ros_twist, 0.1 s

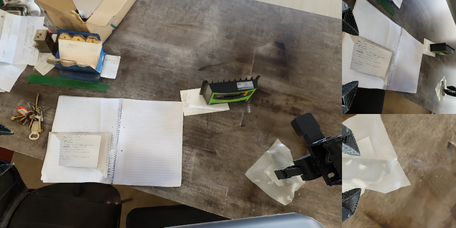R 238 -330 36, 7 3 -100, 30 -95 0, 57. L 322 441 168, 15 -75 -65, -98 -20 0, 80. Camera 158 41 800, 35 -2 -94, -6 -100 0

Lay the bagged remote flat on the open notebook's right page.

right_twist: {linear: {x: 0.019, y: -0.001, z: 0.033}, angular: {x: 0.01, y: -0.04, z: 0.00}}
right_gripper: {position: 0.017}
left_twist: {linear: {x: 0.000, y: 0.000, z: 0.000}, angular: {x: 0.00, y: 0.00, z: 0.00}}
left_gripper: {position: 0.081}
